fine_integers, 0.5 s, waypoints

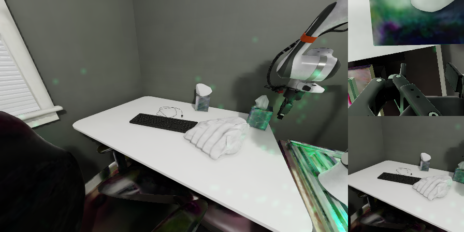R 412 114 95, 2 9 -100, 99 -15 0, 59. Camera -443 351 390, 77 46 -44, 51 -86 1
41191,11439,9493,-23381,-20046,-1161,5911

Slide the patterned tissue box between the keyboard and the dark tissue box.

40952,12229,5893,-22072,-19442,-3985,5931
